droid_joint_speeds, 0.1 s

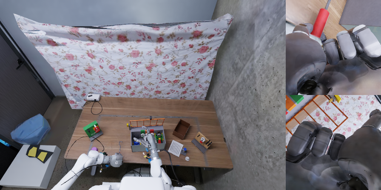R joints -77 -26 -44 -158 -29 -44 -19, 398 40 332, 48 81 -34, -86 51 0, 94, tips -65 -110 234, -63 -221 232, -22 -137 133, -3 -139 130, 16 -145 125. L joints 96 64 -19 -133 122 -49 40, 304 219 56, 67 3 -74, 0 -100 -4, 18, tips -72 149 219, -73 178 220, -35 144 124, -15 144 123, 4 153 118. Camera -81 -19 1332, 65 3 -76, 3 -100 -2

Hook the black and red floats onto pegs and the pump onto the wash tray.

[0.00, 0.00, 0.00, 0.00, 0.00, 0.00, 0.00, 0.43, 0.046, -0.118, 0.019, 0.051, 0.156, 0.034, 0.000, 0.000, 0.000, 0.000, 0.000, 0.000, 0.000, 0.000, 0.000, -0.02, -0.24, -0.07, 0.15, -0.36, -0.03, -0.02, 1.00, 0.000, 0.000, 0.000, 0.000, 0.000, 0.000, 0.000, 0.000, 0.000, 0.000, 0.000, 0.000, 0.000, 0.000, 0.000]
